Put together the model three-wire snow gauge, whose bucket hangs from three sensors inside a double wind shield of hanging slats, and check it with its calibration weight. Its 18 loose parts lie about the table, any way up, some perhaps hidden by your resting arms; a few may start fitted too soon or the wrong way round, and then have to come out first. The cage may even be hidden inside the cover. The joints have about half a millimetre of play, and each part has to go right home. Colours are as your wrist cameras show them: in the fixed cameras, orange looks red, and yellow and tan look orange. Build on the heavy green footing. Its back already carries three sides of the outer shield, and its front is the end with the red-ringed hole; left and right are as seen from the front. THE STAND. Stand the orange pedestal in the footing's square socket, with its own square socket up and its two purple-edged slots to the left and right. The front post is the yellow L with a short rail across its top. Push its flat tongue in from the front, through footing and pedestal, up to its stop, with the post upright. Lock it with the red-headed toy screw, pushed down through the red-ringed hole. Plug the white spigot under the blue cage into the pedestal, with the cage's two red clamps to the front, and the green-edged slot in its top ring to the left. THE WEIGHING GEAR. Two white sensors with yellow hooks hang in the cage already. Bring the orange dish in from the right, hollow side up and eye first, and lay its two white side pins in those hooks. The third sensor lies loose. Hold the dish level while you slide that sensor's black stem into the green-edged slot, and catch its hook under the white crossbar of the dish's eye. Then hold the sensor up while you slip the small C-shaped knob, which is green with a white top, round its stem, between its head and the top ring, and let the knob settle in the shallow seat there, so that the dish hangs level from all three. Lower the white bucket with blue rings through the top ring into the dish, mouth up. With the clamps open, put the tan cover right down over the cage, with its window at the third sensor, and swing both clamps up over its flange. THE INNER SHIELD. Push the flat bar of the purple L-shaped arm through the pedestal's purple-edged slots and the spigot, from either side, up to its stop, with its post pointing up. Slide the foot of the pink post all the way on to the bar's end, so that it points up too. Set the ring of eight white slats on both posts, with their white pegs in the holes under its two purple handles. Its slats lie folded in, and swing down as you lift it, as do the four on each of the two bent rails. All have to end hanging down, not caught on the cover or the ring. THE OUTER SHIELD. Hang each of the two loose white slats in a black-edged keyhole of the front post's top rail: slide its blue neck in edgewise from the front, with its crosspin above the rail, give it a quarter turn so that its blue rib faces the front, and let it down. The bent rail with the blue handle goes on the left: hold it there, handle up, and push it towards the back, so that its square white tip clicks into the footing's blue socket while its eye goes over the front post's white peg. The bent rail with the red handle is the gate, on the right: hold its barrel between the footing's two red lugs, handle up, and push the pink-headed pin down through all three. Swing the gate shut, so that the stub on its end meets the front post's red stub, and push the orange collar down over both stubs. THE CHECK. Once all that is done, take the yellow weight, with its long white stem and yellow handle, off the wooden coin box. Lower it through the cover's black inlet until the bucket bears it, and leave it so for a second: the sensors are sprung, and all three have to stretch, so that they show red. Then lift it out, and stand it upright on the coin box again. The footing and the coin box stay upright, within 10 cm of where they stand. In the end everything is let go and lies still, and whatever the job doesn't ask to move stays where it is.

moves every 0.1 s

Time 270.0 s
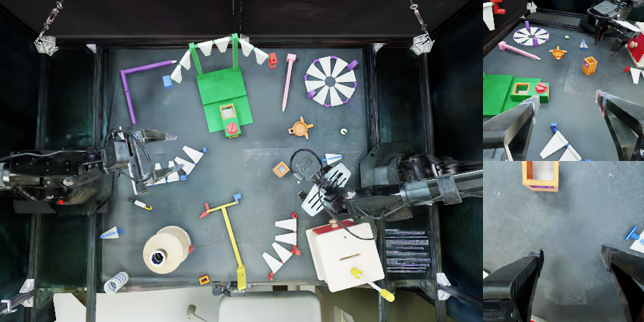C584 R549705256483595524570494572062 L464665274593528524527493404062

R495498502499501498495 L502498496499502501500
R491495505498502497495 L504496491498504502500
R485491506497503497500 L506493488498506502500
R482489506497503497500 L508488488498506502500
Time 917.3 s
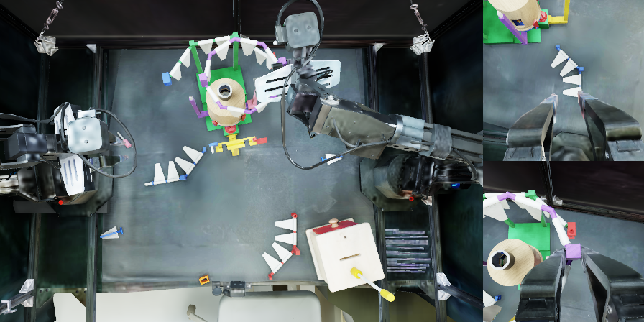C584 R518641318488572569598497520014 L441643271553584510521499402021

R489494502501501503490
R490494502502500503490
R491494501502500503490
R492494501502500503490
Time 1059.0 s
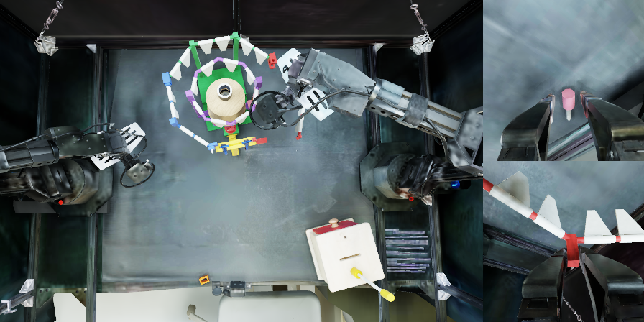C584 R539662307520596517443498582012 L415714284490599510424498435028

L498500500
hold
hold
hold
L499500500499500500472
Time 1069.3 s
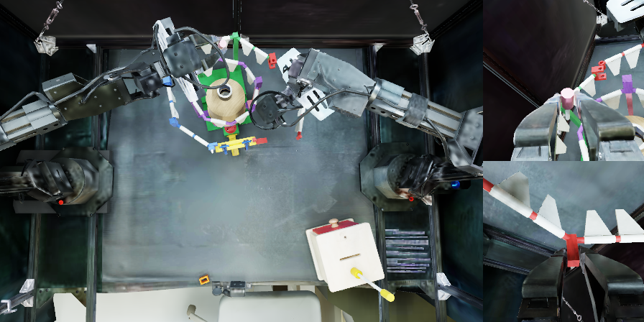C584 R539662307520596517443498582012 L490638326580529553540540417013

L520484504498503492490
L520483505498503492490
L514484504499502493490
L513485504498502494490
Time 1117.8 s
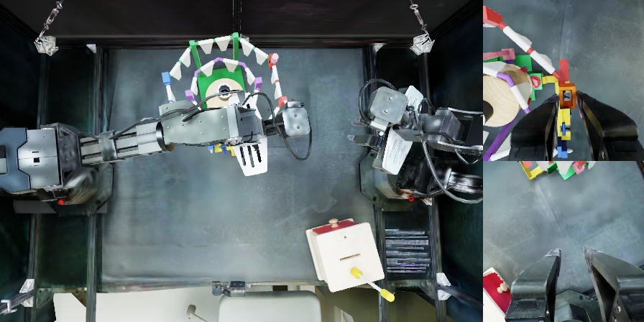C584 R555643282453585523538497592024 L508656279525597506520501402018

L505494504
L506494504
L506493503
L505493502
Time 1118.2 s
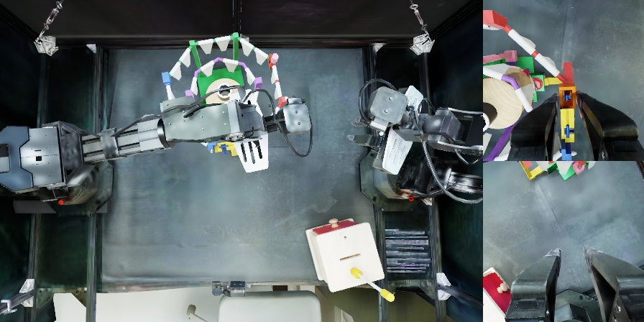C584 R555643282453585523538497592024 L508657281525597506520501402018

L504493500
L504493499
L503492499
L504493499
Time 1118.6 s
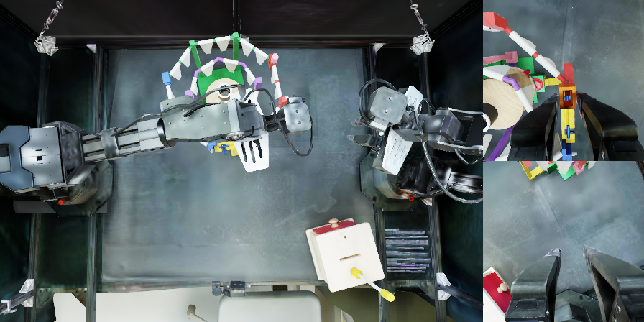C584 R555643282453585523538497592024 L509656281526596506520501402018

L503494500
L502496500
hold
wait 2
L500502500498499500490
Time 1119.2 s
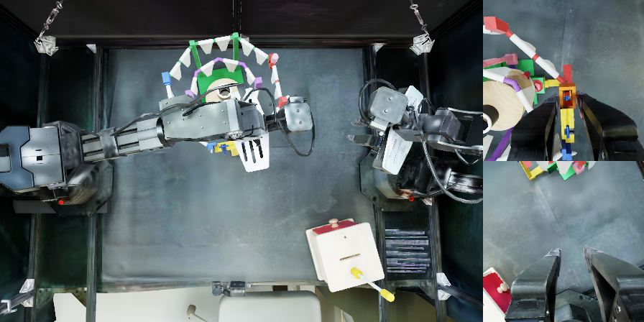C584 R555643282453585523538497592024 L509655281527596506519500402018

L500505500496498499490
L500506501496497499490
L498505500497498500490
L497503499
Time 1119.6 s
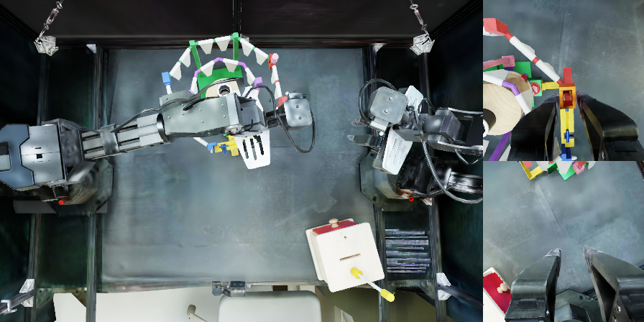C584 R555643282453585523538497592024 L510656281529596503520496402018

L497502498
L497502499
L497502499
L497501499
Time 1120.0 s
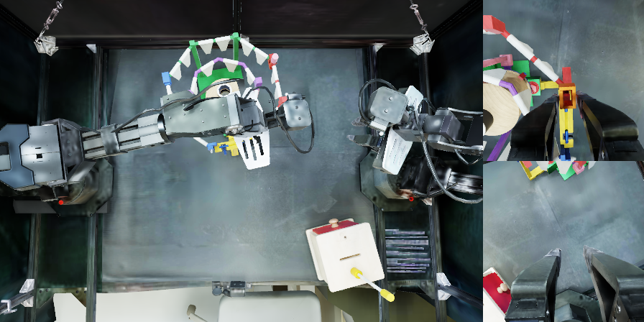C584 R555643282453585523538497592024 L510657281528596502521496402018

L498498499
L499497500
L499497500
L500498500
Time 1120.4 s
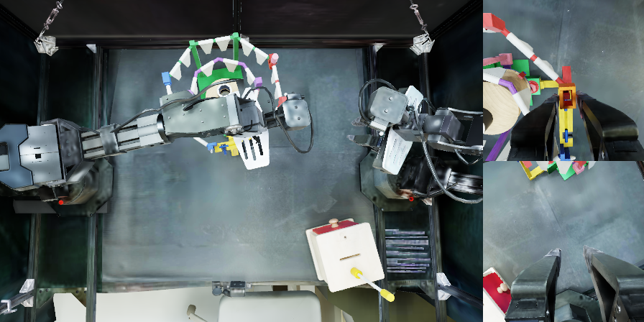C584 R555643282453585523538497592024 L509657281528596502521496402018

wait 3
L499501500
L499503500
L499505500
L500506500
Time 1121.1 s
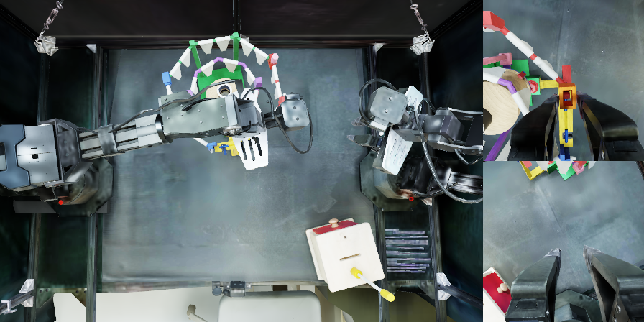C584 R555643282453585523538497592024 L509658281528596502521496402018

L500506500
L500506500
L500507500
L500507500
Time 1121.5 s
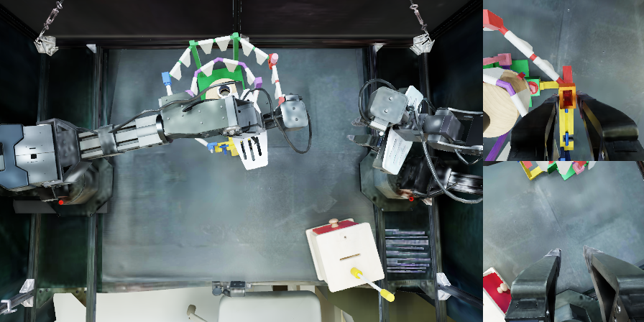C584 R555643282453585523538497592024 L509659281528596502521496402018

L500508500
L499507500
L500507501
L500507501
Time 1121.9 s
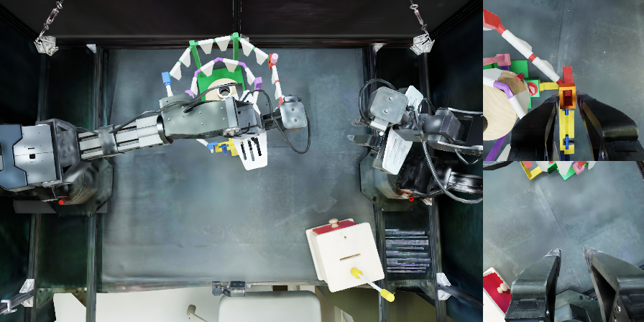C584 R555643282453585523538497592024 L509661281529596502521496402018

L500506501
L499506501
L499505501
L499505501
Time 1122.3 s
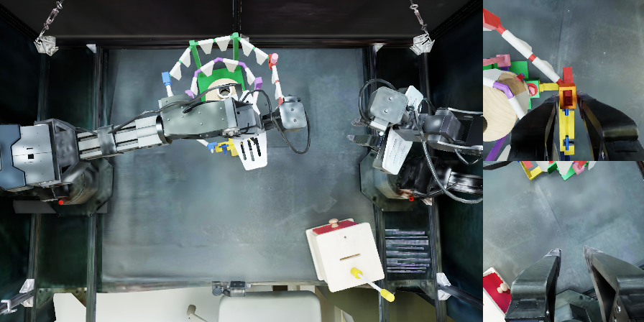C584 R555643282453585523538497592024 L509661281529596502521495402018

L500505501
L499506501
L499505501
L499505501
L500505500
L500504500
L499504501
L500504500
L500504499
L501504499
L500505500
L500506500
L500506500
L500505500
L500505500
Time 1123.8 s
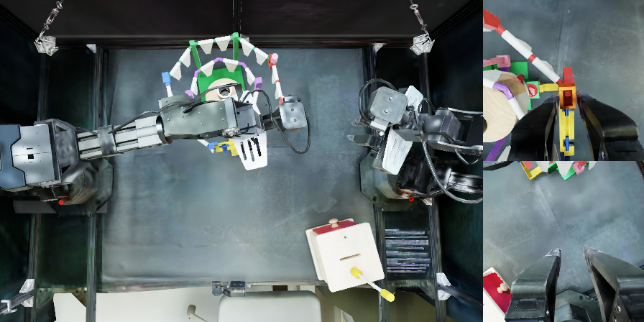C584 R555643282453585523538497592024 L509661281530595502521495402018

L500505500
L500505500
L500505500
L500505500
L500505500
L500503500
L500500500500500500490
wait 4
L500500500500500500514
L500500500500500500513
L500501500500500500510
hold
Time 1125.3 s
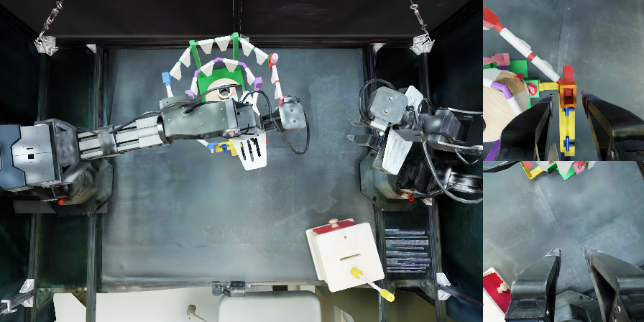C584 R555643282453585523538497592024 L509662281529596502521496402029

L502498500
L502498500
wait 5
R498500494500497500500 L498493500
R496500488500494500500 L496488501
R494500484500491501500 L495482501500499499500
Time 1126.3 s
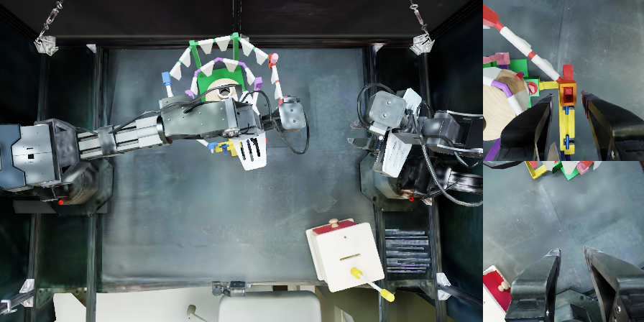C584 R554643280452585521535497594024 L508662281528596502521496402029

R494500484499491501500 L495477501
R494501484499491501500 L494475502499498498500
R496501488500494501500 L496478502499498498500
R496501487500493501500 L494481503498496498500
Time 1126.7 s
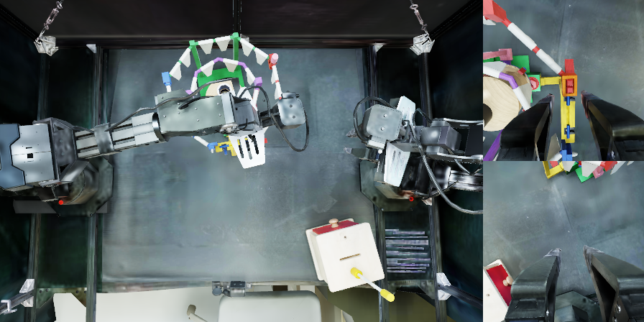C584 R552643275449585516526498597024 L507658281527596501523495403029

R497501485500492501500 L492483505496494497500
R497502483500491501500 L491484507495492497500
R496503482499490501500 L489485508495491498500
R497503482499490500500 L488489507495492500500
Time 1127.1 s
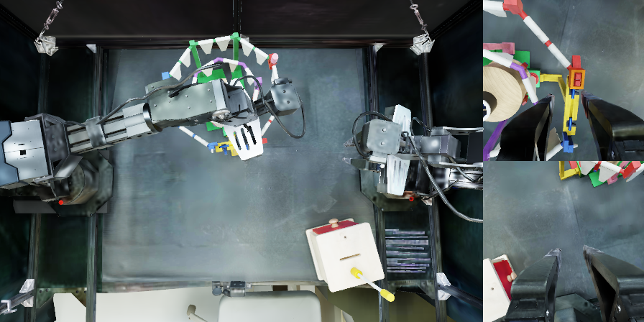C584 R551642270447584511517498599024 L505655284529596499530490405029

R498503482499491500500 L489491505494493500500
R498504481500490500500 L489493505494492500500
R498504481500490501500 L489493505495492499500
R498504481499490501500 L489493504495492499500
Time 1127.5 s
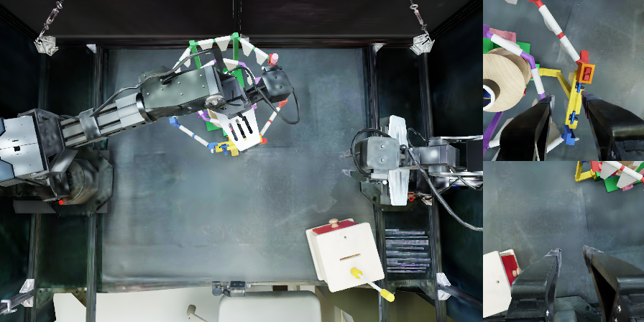C584 R550642263445583504504498600024 L502655287528596495540484410029

R499503482499491501500 L489492504495492499500
R500503488499494500500 L492493502496495499500
R501503487500494500500 L492494503496495499500
R501503485499492500500 L491494503496494499500
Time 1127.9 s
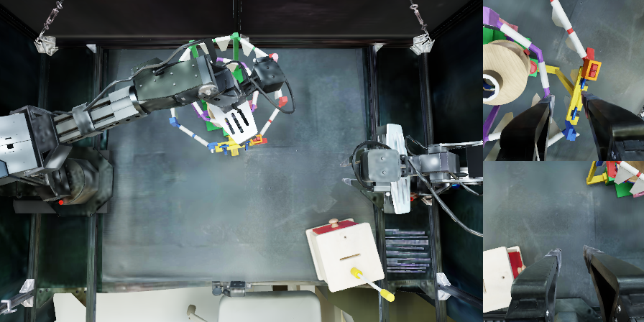C584 R550642258444583499496499600024 L500654288529596493546480413029

R501503482499491501500 L490493504495492500500
R501503482499491501500 L490493504495492499500
R501504481500490501500 L489494504494492500500
R501504486500493500500 L492494502496495499500
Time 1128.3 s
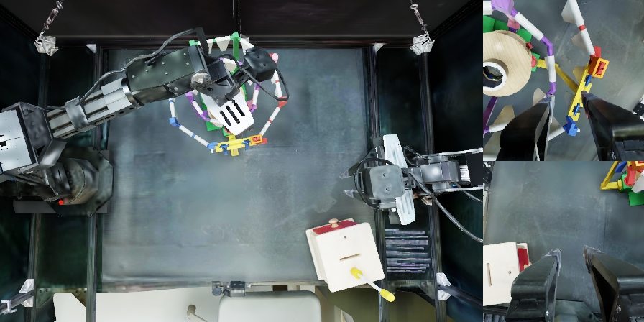C584 R550642253443582493487499599024 L497654290529595490553475419029

R502504486499494500500 L492494502496495499505
R502503485499493500500 L491494502496494500505
R503503483499491500500 L490493503495492500500
R503503481499490501500 L490494504495492500500
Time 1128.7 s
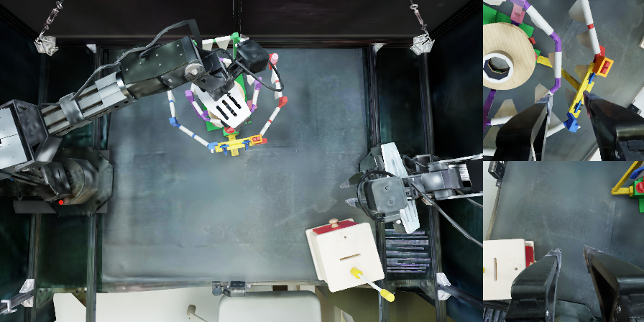C584 R550642248443581488478499598024 L495654292530595488559472424033

R503504482499491501500 L490493503495492499500
R502504487500493500500 L492495501496495499500
R503503487500494500505 L492495501496495499500
R505503485499493500505 L492494501495494500500
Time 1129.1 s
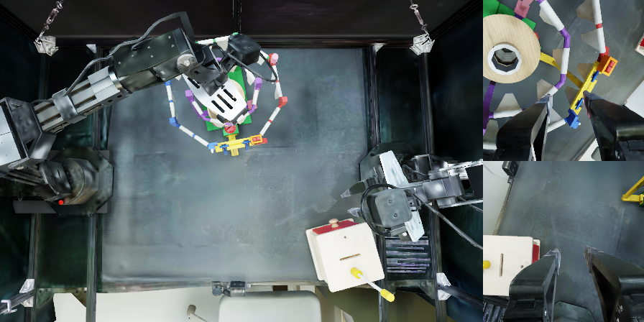C584 R551642242443580482469499595027 L493653293531594485565468431033

R505503482499491501500 L491493502495493500500
R505503482499491501500 L490494503495493500500
R505503482499490500500 L490494502494493499500
R504503487499493500500 L492495500496495499500
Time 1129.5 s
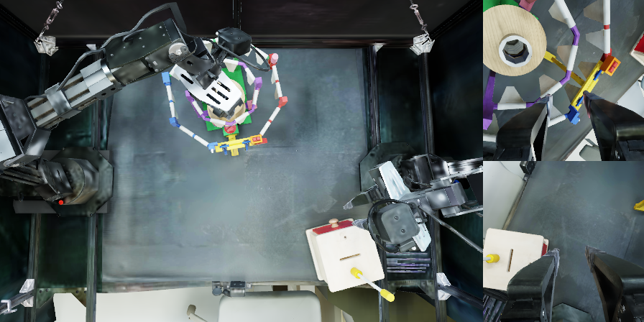C584 R553641237444579475459500591028 L490653295532593482570464438033

R505504487499494500500 L492494500496494499500
R506504485499493500500 L492494501495494500500
R507503482499491500500 L491494502495493500500
R507503482499490501500 L490494502495492500500
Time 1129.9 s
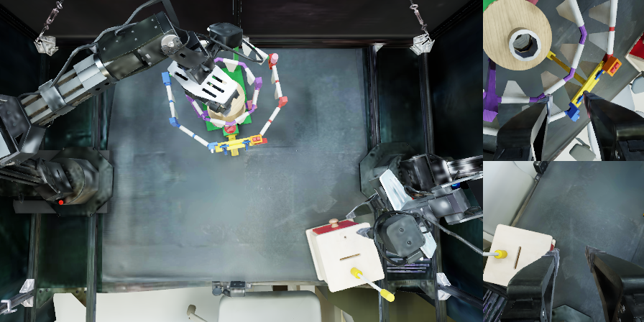C584 R554641232446579470451500587028 L488652296533592480575461446033

R508503482499490501500 L490494501494492500500
R506503487499494500500 L493495500496495499500
R507503487499494500500 L493495501496495499500
R508503486499492500500 L492495500495494500500
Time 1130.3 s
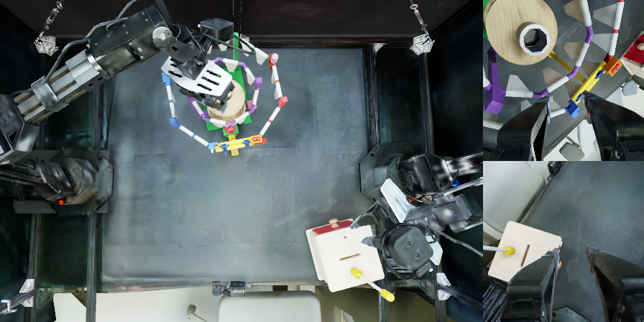C584 R556641228447578466445500583028 L486652297535591478578459452033

R509503484499491501500 L491495501494493500500
R509503484499491501500 L491494501494493500500
R510503483499491500500 L491494501495493500500
R507503487499493500500 L492495500496495500500
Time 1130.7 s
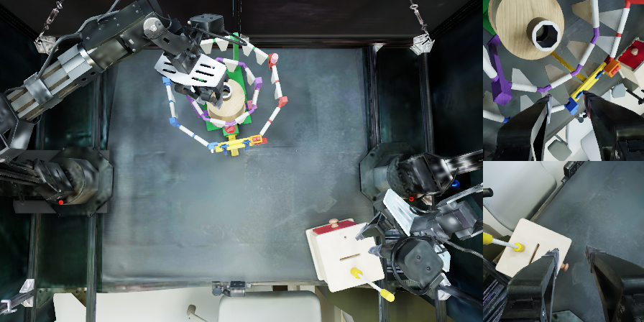C584 R559641222450576459436499577028 L484651299536590476582457463033

R508503488499493500500 L493495499496495499500
R509503487499493500500 L492495499495494499500
R511503485499491500500 L492494500494493499500
R512503484499491500500 L491494501494493500500
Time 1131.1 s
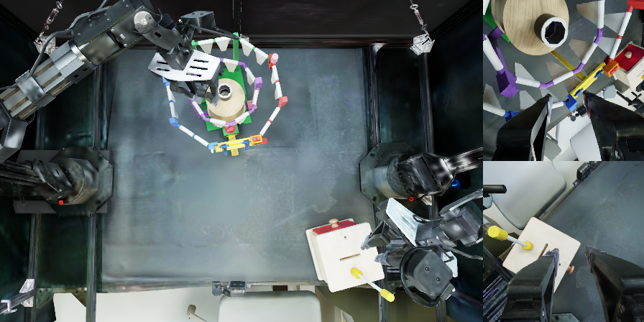C584 R562640218453575454429499571028 L482650300539588474584454471033

R512503484499491500500 L492495501494493500500
R509503488499493501500 L493496499495495500500
R510503489499493500500 L493495499495495500505
R511502488498493500500 L493495499495494500505
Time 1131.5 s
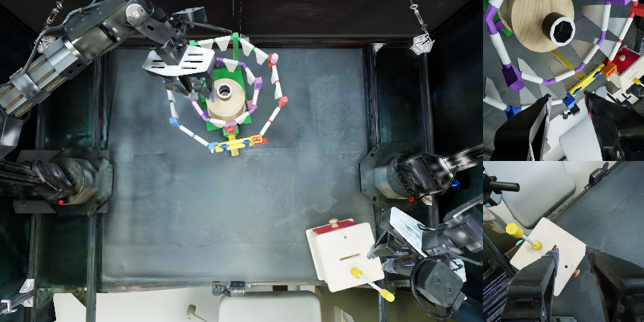C584 R565640214456574449423499564028 L480649301541587472586453480036

R512503486498491500500 L492495499495493500500
R513503486499491501500 L492494500494493499500
R513503486499491500500 L492494500494493499500
R511503489499493500500 L493496499495495500500
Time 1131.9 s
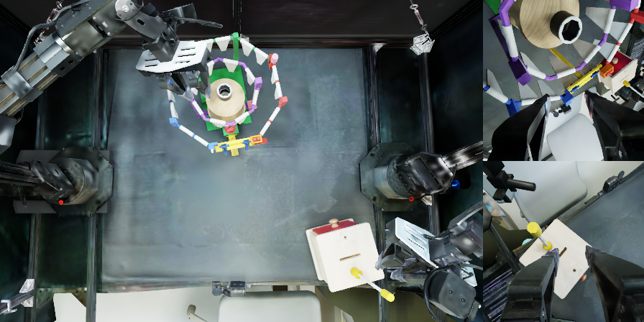C584 R569640209461573444417499556028 L478648302543585470587452490038

R511503490499494500500 L493496499495495500500
R513503489499493500500 L493495499495494500500
R514502487499491500500 L493495500494493500500
R514502487498491500500 L492495500494493499500
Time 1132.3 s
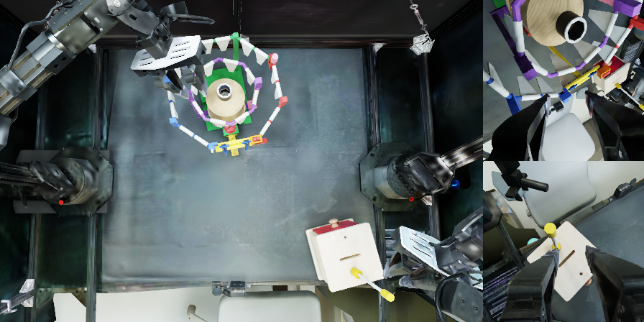C584 R573639206465572440413498549028 L476648303545583469588452499038

R514502488498491500500 L492495500494494499500
R512503490499493500500 L494495499495495500500
R508503494499496500500 L492494500492492500500
R505504497 L488492501489488500500
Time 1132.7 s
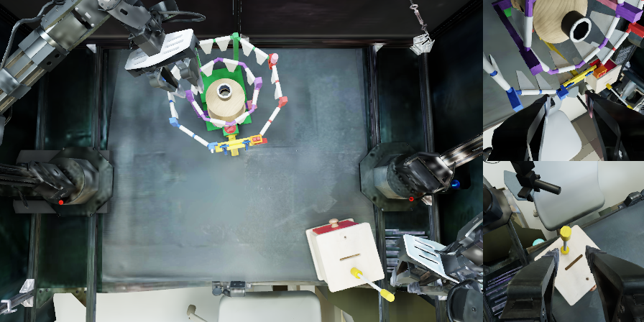C584 R576639203469570436409498542028 L473646304549581467587452510038

R502504500 L488493502491489499500
R502504499 L488492502490488499500
R501504500 L488491501488487499500
R501503500 L490493501490490499500
